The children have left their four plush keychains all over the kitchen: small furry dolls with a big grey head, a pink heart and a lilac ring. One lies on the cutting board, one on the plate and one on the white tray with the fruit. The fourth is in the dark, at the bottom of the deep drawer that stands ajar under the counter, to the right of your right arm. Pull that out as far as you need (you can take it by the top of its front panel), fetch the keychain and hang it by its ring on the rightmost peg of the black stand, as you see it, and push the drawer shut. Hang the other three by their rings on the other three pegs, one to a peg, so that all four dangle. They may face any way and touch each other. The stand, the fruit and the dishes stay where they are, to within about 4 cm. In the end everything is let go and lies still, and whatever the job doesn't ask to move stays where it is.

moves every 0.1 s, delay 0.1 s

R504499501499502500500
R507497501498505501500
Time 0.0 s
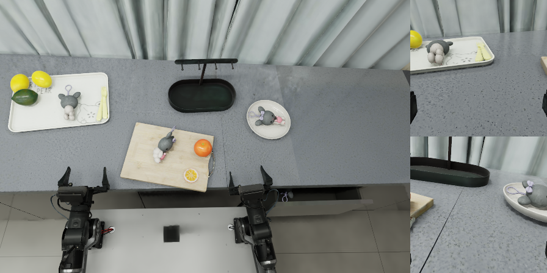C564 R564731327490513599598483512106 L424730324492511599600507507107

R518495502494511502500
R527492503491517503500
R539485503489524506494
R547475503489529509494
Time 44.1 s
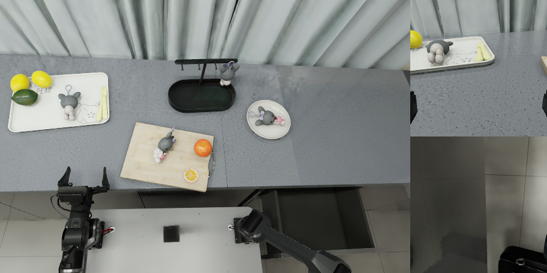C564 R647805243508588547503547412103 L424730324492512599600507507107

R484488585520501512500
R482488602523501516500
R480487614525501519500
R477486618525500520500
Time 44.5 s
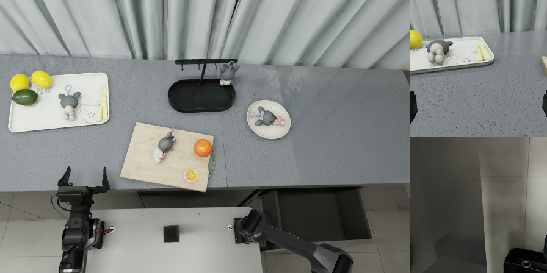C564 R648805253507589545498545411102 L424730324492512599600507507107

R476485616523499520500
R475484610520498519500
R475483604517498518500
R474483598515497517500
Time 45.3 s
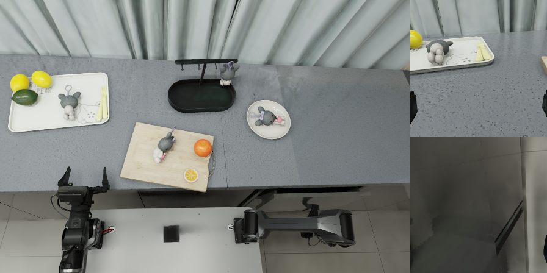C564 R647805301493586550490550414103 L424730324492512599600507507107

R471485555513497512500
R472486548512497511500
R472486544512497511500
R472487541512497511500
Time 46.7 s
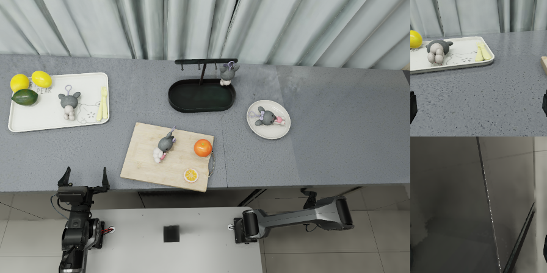C564 R647805313494587549488548413102 L424730324492512599600507507107

R468484536514495512500
R468483531515495513500
R468481525515495513500
R469476509515496513500
R469472493516496513500
R471462472514494510500
R473457454512493507500
R469442465509489500500
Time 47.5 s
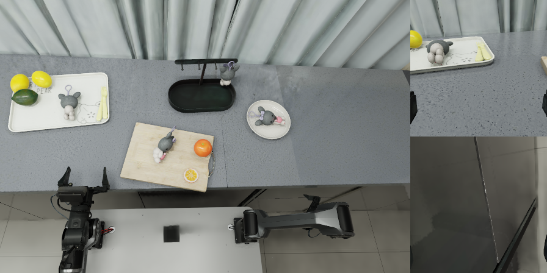C564 R648799305493585553488552415103 L424730324492512599600507507107

R465429482508484495500
R463422503506480489500
R462422516506479486500
R462425520504479484500
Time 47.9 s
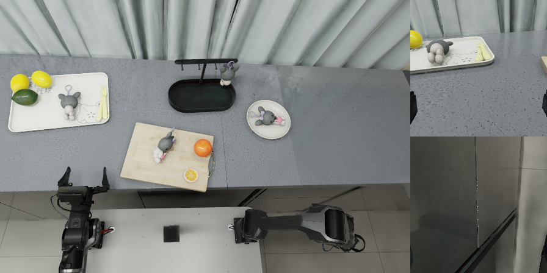C564 R648777293503587549508549413103 L424730324492512599600507507107

R463428521503479482500
R466429522500478480500
R468431524499477478500
R468438530498473479500
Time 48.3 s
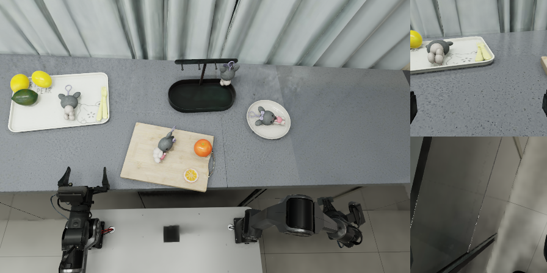C564 R646754293522586545534537413103 L424730324492512599600507507107

R468444536496470480500
R465454546496466483500
R464459552496464485500
R460470559496461489500
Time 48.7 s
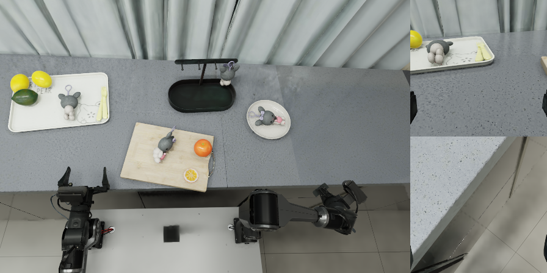C564 R639728302538580546569508428103 L424730324492512599600507507107

R458479563496459492500
R457488566496457495500
R458494568496456498500
R459497569496456499500
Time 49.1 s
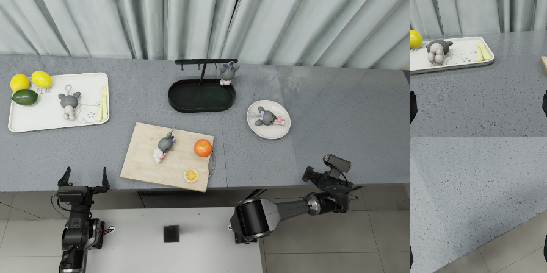C564 R629717321532577556593488464103 L424730324492512599600507507107

R460499570495456500500
R461501572494457500495
R460502573493457499495
R460502575494458497500
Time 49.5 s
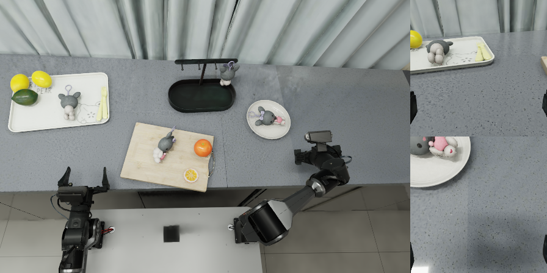C564 R621712341516577562597476504101 L424730324492512599600507507107

R461502575495459496500
R461511572494461496500
R461520568492463497500
R464537554489468500500
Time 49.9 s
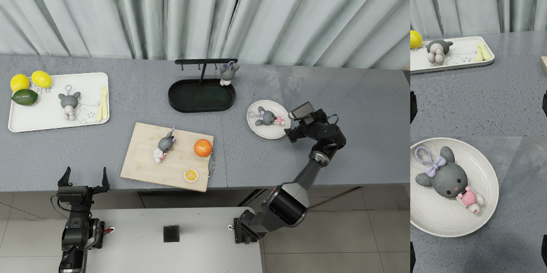C564 R610708370496578563579464549099 L424730324492512599600507507107

R466548541486472502500
R473551523486478505500
R477549511486483506500
R482537501489489507500
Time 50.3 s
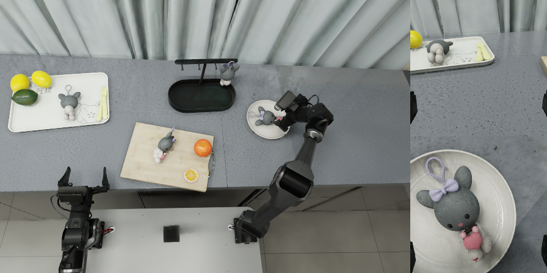C564 R603720385485584552561467572099 L424730324492512599600507507107

R483527497491492506500
R484517495493494506500
R485512494494495506500
R486509493495496507500
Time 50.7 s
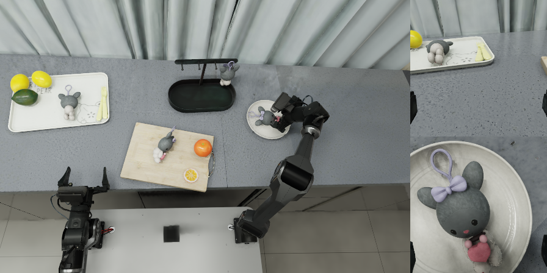C564 R602726386482586547557470576099 L424730324492512599600507507107

R486508493495496507500
R486508493495496507500
R486508493495496507500
R486509492495496507500
R486508492495496507500
R486508492494496507500
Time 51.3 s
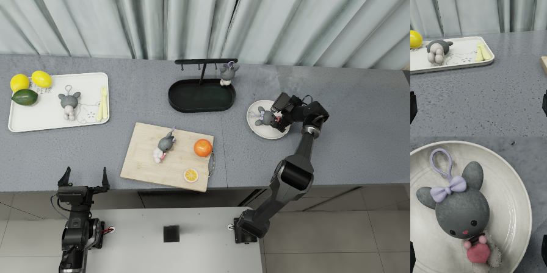C564 R602726387482586547557470577099 L424730324492512599600507507107

R486508492494497507500
R485509492495497507500
R485509492495497507500
R485509492494497507500
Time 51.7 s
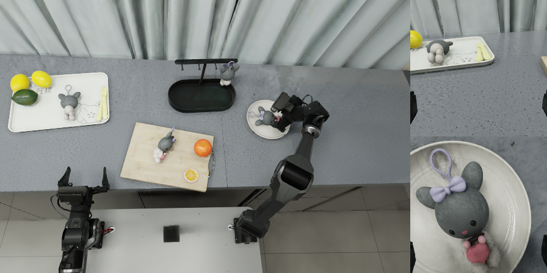C564 R602726387482586547556470577099 L424730324492512599600507507107

R485509492494497507500
R485509492495497507500
R485509492495497507500
R485509492495497507500
R486509492495497507500
R486509492495497507500
R485509492495497507500
R485509492495497508500
R486509492495497508500
R486509492495497507500
R485509492495497507500
R485509492495497508500
R485512493494497508500
R484514494494497508500
R484514494494497508500
R483515495495496508495
R482516496495496509495
R482517496495496509500
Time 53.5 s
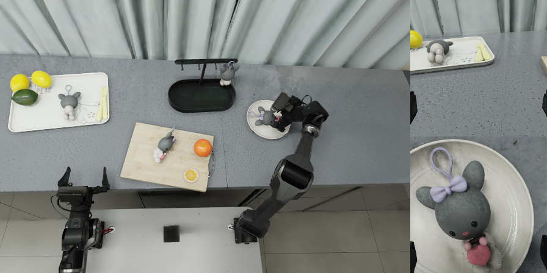C564 R602727387482587546556471578095 L424730324492512599600507507107

R481518496494497509500
R481518496495497509500
R481517496495497509500
R481517496495497509500
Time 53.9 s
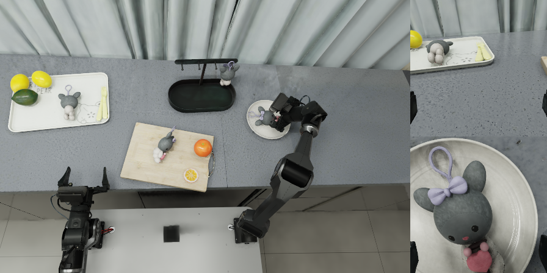C564 R601730388481587545556471578094 L424730324492512599600507507107

R480518496495497510500
R480517496495496510500
R480517496495496510500
R480517496495496509500
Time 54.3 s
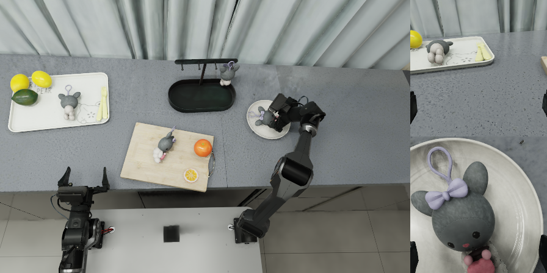C564 R601732389479587545556473578094 L424730324492512599600507507107

R480516495495497509500
R480516495495497509495
R480517495495497509495
R480516495495497509500
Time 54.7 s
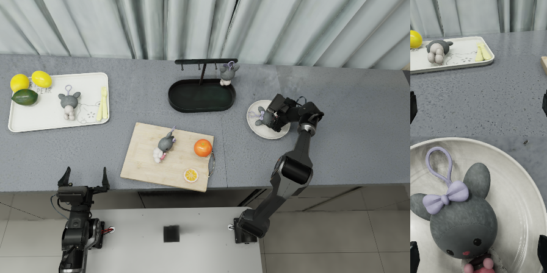C564 R600735390479587544555473579091 L424730324492512599600507507107

R480516495495497510500
R480516495495496510500
R480516495495496510500
R480516495495497509500
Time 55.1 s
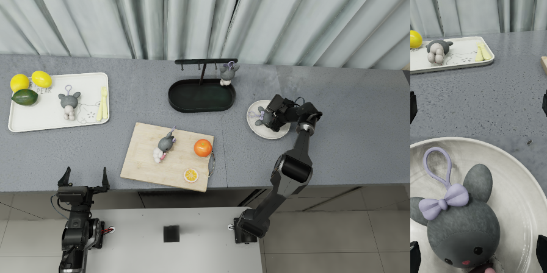C564 R599737391477587544555474579090 L424730324492512599600507507107

R479516495495497509500
R479515494495497509500
R479515494494497510500
R480515494494497510500
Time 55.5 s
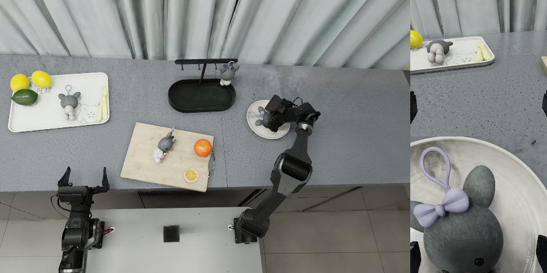C564 R598740392477587544555475580090 L424730324492512599600507507107

R480513494495497509460
R481510493496497509460
R482507492496497508460
R482507491495497508470
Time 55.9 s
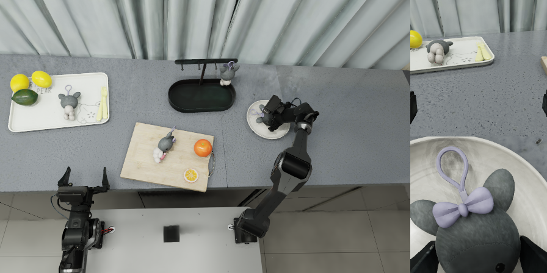C564 R598742393476587543555476580059 L424730324492512599600507507107

R482507491495497509472
R482507491495497509472
R482507491495497508472
R482507491495497508490
R482506491495497508490
R482506491495497509490
R482506491495497509490
R482506491495497508490
R482506491495497508490
R482506491495497508490
R482506491495497508490
R483506491495497508490
R485506491496498508490
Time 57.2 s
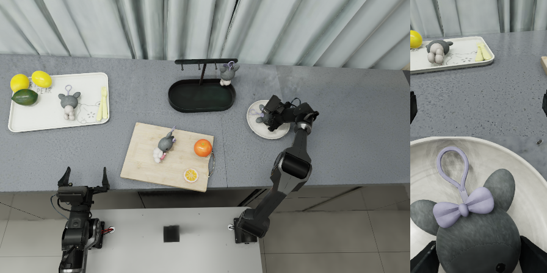C564 R597742393475587543555476580059 L424730324492512599600507507107

R488506492496498506490
R489506493496498505490
R489505493497498505490
R490505493497498505490
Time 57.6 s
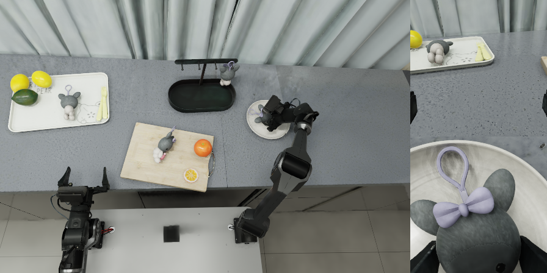C564 R596742393473586543556478580059 L424730324492512599600507507107

R490505493496498505490
R490505493496498504490
R490505493496498504490
R491505493497498504490
R491505493497498504490
R491505493496498504490
R491505493496498504490
R491505493497498504490
R491505493497498504490
R491505493496498504490
R491505493497498504490
R491500493498501503490
R492495493499503503490
R493482492503511501490
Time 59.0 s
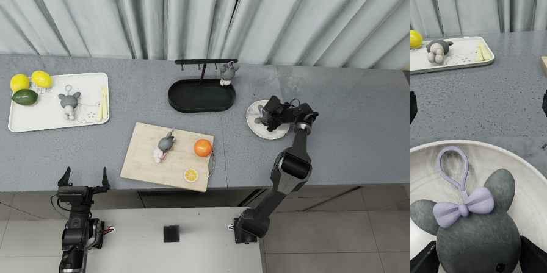C564 R596742392473586542556478580059 L424730324492512599600507507107

R496469492508518499490
R498453495515525498490
R501442498521530498490
R494440500525532502490
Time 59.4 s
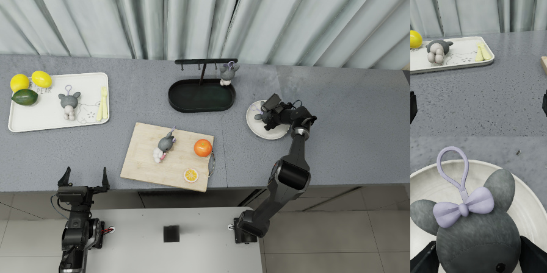C564 R594732390484582555570470565059 L424730324492512599600507507107

R488441502529532505490
R471448501531528511490
R458454501533524515490
R442467500532516520490
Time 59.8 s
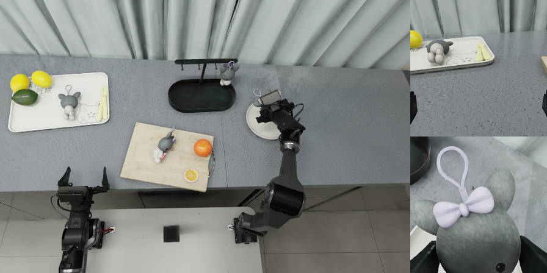C564 R587715389501562579588463528059 L424730324492512599600507507107

R432475501531510522490
R428483505528504525490
R427486509526501528490
R432488517525499530490
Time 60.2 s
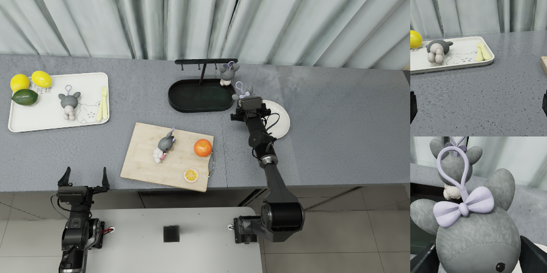C564 R565711388497541591597479512059 L424730324492512599600507507107

R436491523524498530490
R449499530521499528490
R460503533519499526490
R476502532517500520490
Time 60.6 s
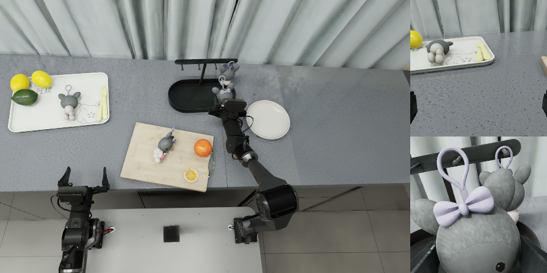C564 R542714394487519597598517509059 L424730324492512599600507507107

R484497530516500516490
R491489523515500509490
R493485517514500505490
R494481510512499502490
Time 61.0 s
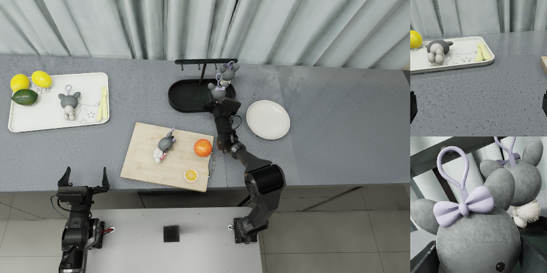C564 R538720402488512599594534507059 L424730324492512599600507507107

R494479505511498500490
R495478503510498499490
R496478502510498498490
R496478502510498498490
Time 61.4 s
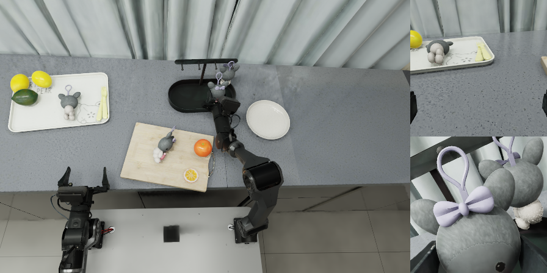C564 R537721404489509599593537507059 L424730324492512599600507507107

R495479502510498498490
R496479502510498498490
R495479502510498497490
R495479502510498497490
R495479502509498497490
R495479502509498497490
R496479502509498497490
R496479502509498497490
R496480502509498497490
R496480502509498497490
R496480502509498497490
R496480502509498497490
R496480502509498497490
R497482501508498498490
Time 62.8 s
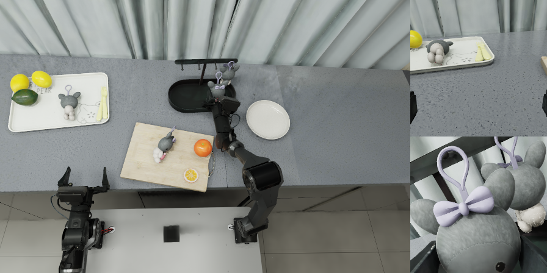C564 R537719405489507599593537508059 L424730324492512599600507507107

R498487501506499498490
R500493500503500499490
R501496500
R501496500
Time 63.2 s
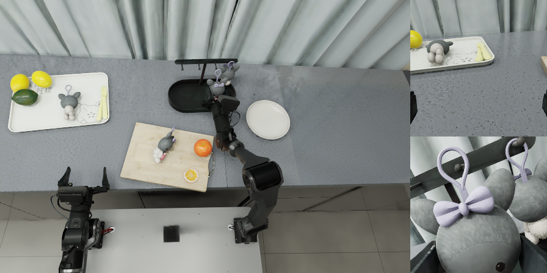C564 R536716405487503599593535511059 L424730324492512599600507507107

R501496500
R501496500
R499498504
R498499508
R497500511
R497502513
R498502513
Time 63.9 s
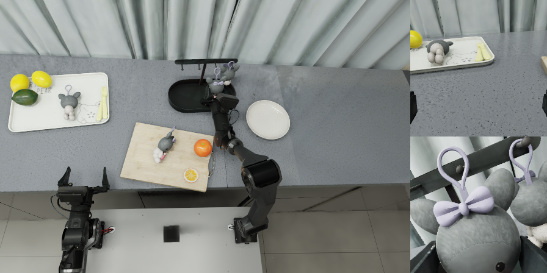C564 R535716407487502599593535511059 L424730324492512599600507507107

R499502512
R500502512
R500502513500500500490
R501503516502500500490
